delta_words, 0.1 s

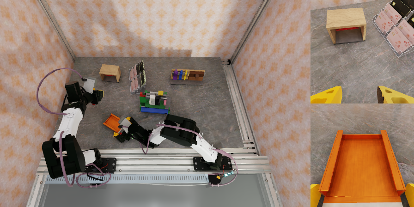R -192 942 373, -78 40 49, 53 0 85, 91. L -314 782 521, 22 57 79, 96 -1 -26, 37. Camera 953, 1 87 49, 100 -1 0

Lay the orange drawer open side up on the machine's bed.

R left 8 up 3 away 2 ccw 1 tipleft 1 open 1 L right 0 open 1
